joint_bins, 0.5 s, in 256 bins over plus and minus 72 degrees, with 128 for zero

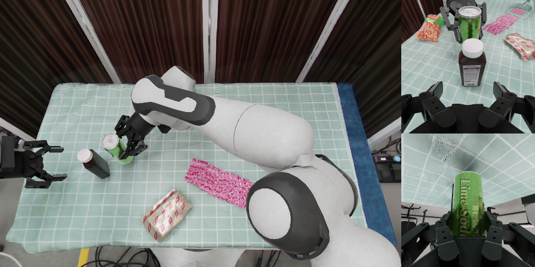R joints 1 60 46 -84 20 121 24, 470 286 113, -55 63 -55, -75 -66 0, 51. L joints 17 10 30 -138 -55 111 103, 395 440 136, 34 -67 -66, -89 -45 -1, 85. Camera 205 -50 869, 41 10 -90, 13 -99 -5

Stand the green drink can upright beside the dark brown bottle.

128 128 128 128 128 128 128 34 128 128 128 128 128 128 128 255
